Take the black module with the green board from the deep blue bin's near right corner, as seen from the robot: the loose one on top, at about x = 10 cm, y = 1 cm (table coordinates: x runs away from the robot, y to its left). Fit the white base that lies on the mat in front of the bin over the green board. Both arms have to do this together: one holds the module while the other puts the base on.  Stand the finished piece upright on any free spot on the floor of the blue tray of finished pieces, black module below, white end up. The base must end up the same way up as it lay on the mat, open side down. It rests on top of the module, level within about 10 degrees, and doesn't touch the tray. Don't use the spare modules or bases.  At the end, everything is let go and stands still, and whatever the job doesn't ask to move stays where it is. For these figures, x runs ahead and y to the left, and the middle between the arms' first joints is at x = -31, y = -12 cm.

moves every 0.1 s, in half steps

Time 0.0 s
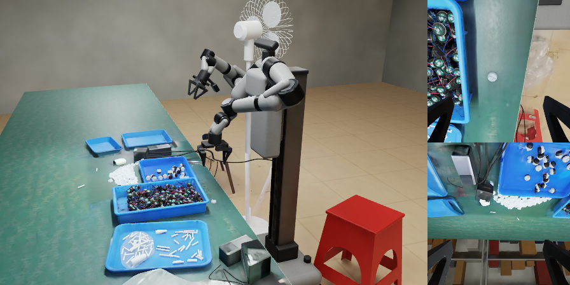C520 R475624759450584481536500407089e541617827 L502673655497600497594504533089e573586623

R500500500500500500460 L502508494497516501460
R501498498498500499460 L502512484492530504460
R500498500498500499460 L507516475490534505463
R500500500498500499477 L502514469488534504484
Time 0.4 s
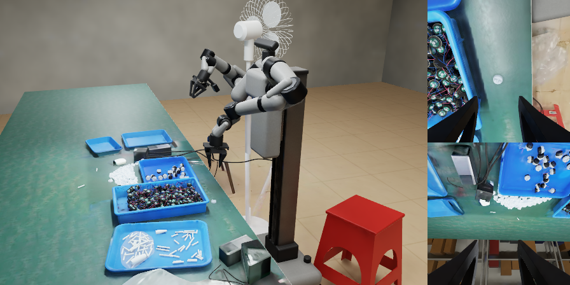C520 R475624759450584481536500407035e541617827 L503676654493600495599508512038e576584624

R501500498500500500493 L504514472490534505500e514474509
L505516474490534505500e511474510
L497510471489534507500
L493508472488536509500
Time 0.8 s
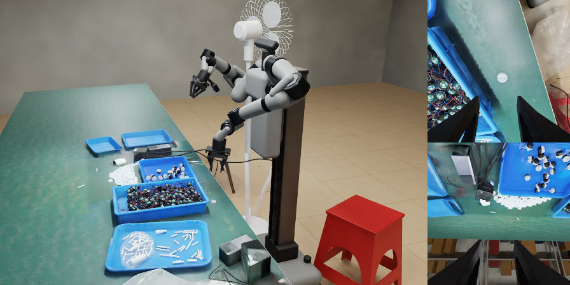C520 R475624759449584481536500407031e541617827 L504680651489599491598510484037e578581625

L499512472489536507500
L509518475490534505500
L503516473490534505500
L502516475490534505500
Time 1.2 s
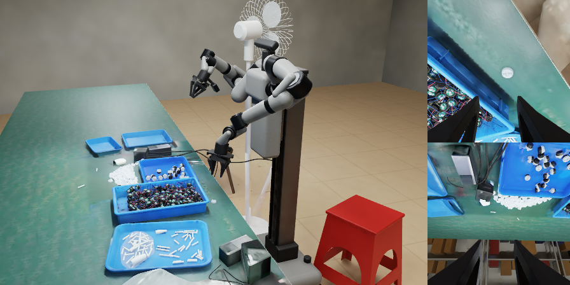C520 R475624759449584481536500407031e541617827 L505683648483598489590511458037e580580625

L502514475492536506500
L504514476492536506500
L503516473490534505500
L504516476490534505500
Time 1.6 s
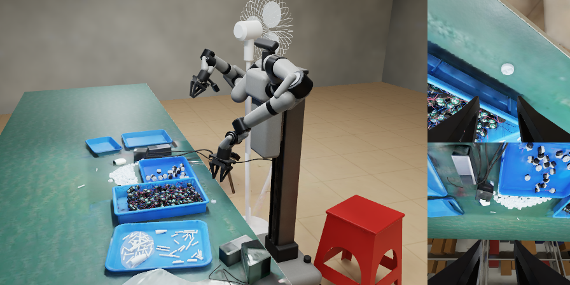C520 R475624759449584481536500407031e541617827 L506687645477597489576511435037e581580625

L503516480492536506500
L502516482492536506500
L500518481490536505500
L499518485490538503500
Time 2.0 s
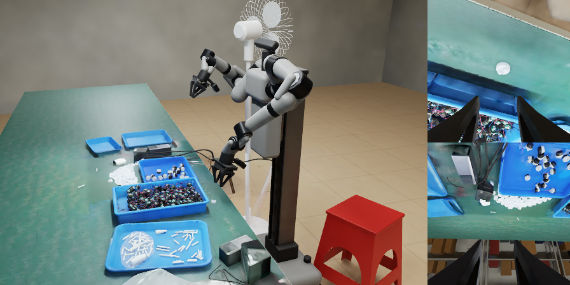C520 R475624759449584481536500407031e541617827 L507691642471595490555508417037e580580625

L498520487492538504500
L498520487492536506500
L500522489492536504500
L499522491492538504500
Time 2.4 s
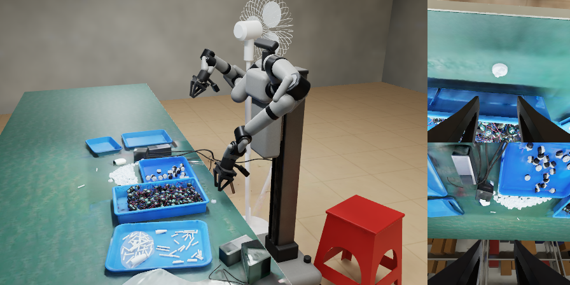C520 R475624759449584481536500407031e541617827 L506694640465593493531504405037e578582625

L496522492492538504500
L499524496493534502500
L501518498496520501500
L500516500498508499500
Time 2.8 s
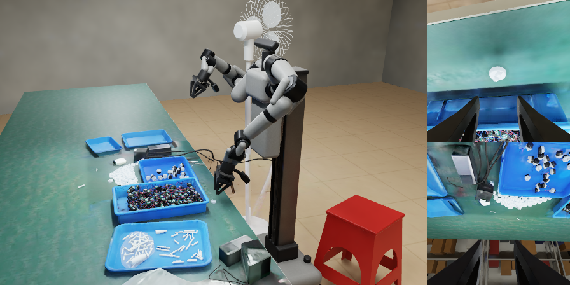C520 R475624759449584481536500407031e541617827 L505697639462592495513500401037e575584625

L500514500
L499516497
L497514497500502500500
L497514497
